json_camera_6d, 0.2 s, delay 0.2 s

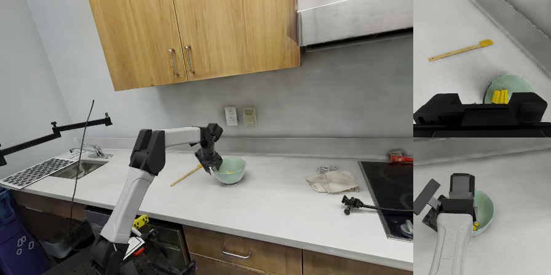R 34 156 1013, 4 54 84, 85 -46 26, 38. Camera 558, -16 -93 -32
{"arm": {"position": [0.034, 0.156, 1.013], "rotation": [-0.524, -0.704, 0.479, 0.851, -0.458, 0.257], "gripper": 0.038}}

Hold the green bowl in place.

{"arm": {"position": [0.033, 0.150, 1.011], "rotation": [-0.532, -0.704, 0.471, 0.846, -0.471, 0.250], "gripper": 0.039}}
